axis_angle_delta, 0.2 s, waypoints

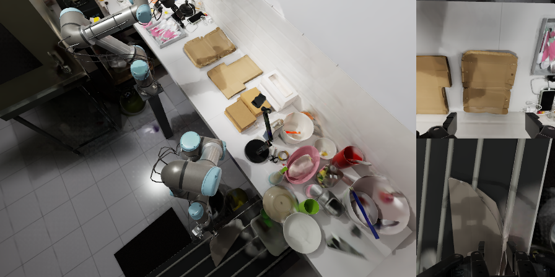R -157 -782 60, 7 -48 -87, -16 86 -49, 32. L 368 366 550, 44 0 -90, -1 100 -1, 88. Camera -171 -739 1518, 21 31 -93, 83 -56 0

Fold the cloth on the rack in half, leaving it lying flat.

right position: 2.0 -2.2 5.7; rotation: 0.97 0.20 0.15 9.6
